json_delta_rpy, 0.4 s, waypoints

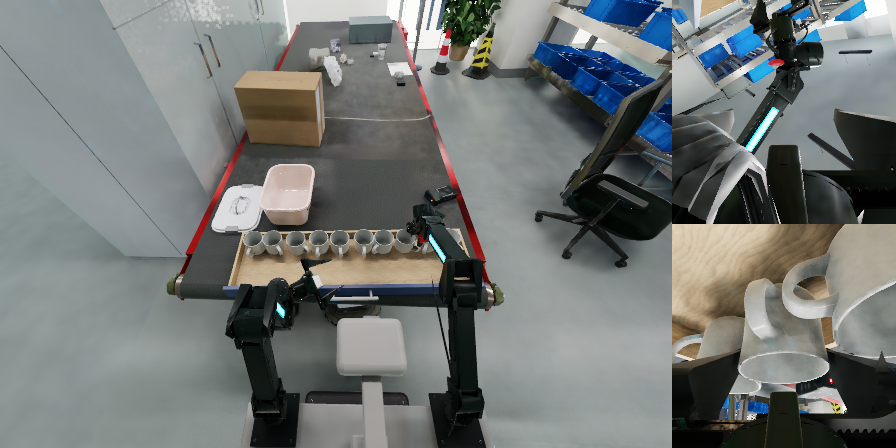R 582 -297 84, 43 -38 -82, 66 75 0, 78. L 356 83 198, 42 -90 6, 80 41 45, 87. Camera -66 53 959, 64 3 -77, 1 -100 -3

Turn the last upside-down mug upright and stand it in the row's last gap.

{"right": {"position": {"x": -0.1, "y": -1.0, "z": -1.1}, "rotation": {"roll": -0.3, "pitch": -0.1, "yaw": 0.0}, "grip": 1.00}, "left": {"position": {"x": 0.2, "y": -0.1, "z": 0.3}, "rotation": {"roll": 0.4, "pitch": 0.1, "yaw": -0.6}, "grip": 1.00}}
